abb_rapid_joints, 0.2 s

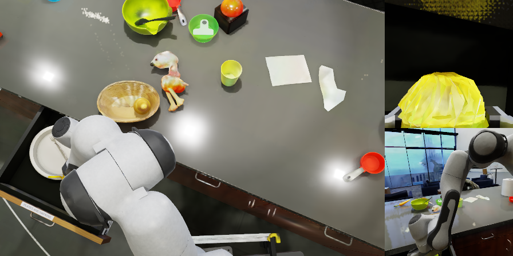R joints 19 39 16 -121 -30 146 125, 424 301 -78, -8 -18 -98, -36 -91 20, 67. Camera 146 -22 1004, 31 -2 -95, -8 -100 0
MoveAbsJ [18.9,39.4,15.7,-120.6,-30.2,145.8,125.5], vmax, fine, tool0;
g_MoveTo 67.3;

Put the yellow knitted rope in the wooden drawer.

MoveAbsJ [19.9,42.0,14.4,-119.3,-31.3,147.4,126.5], vmax, fine, tool0;
g_MoveTo 50.2;
